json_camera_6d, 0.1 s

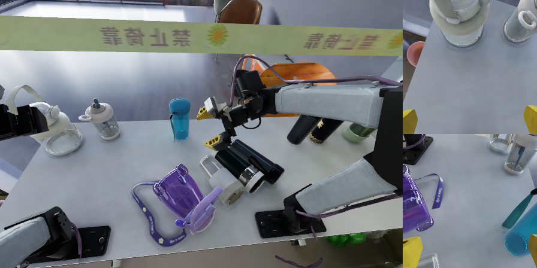R 8 -13 516, -90 37 22, -22 -84 50, 94. L -424 2 373, -26 23 94, 90 -30 32, 93. Camera 542, 5 -65 -76
{"right": {"position": [0.008, -0.013, 0.516], "rotation": [-0.367, -0.399, -0.840, -0.222, -0.840, 0.495], "gripper": 0.094}, "left": {"position": [-0.424, 0.002, 0.373], "rotation": [-0.354, -0.926, 0.126, 0.899, -0.301, 0.318], "gripper": 0.093}}

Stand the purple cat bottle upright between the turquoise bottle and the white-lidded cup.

{"right": {"position": [0.017, 0.022, 0.485], "rotation": [-0.484, -0.309, -0.819, -0.337, -0.798, 0.500], "gripper": 0.056}, "left": {"position": [-0.424, 0.002, 0.372], "rotation": [-0.353, -0.927, 0.126, 0.899, -0.299, 0.319], "gripper": 0.094}}
